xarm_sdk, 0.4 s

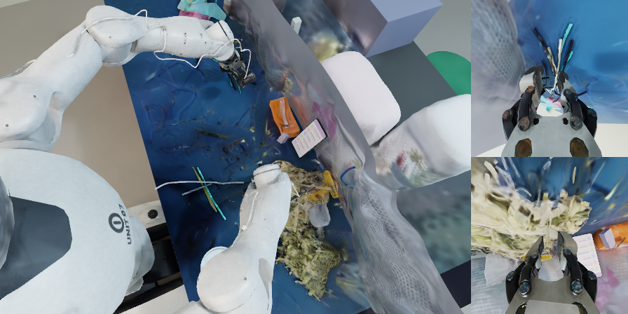R 538 44 50, 36 12 -92, 8 98 16, 25. L 551 539 99, 35 17 -92, -93 -9 -37, 26. Camera 298 -113 943, 13 33 -94, 93 -36 0
right.set_servo_cartesian([538.4, 44.2, 49.6, 170.1, 20.1, 171.9])
right.set_gripper_position(180)
left.set_servo_cartesian([550.9, 538.9, 98.6, -158.1, 7.3, -81.8])
left.set_gripper_position(181)

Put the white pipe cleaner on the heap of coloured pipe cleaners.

right.set_servo_cartesian([539.6, 43.5, 50.4, 170.1, 20.3, 172.0])
right.set_gripper_position(185)
left.set_gripper_position(186)
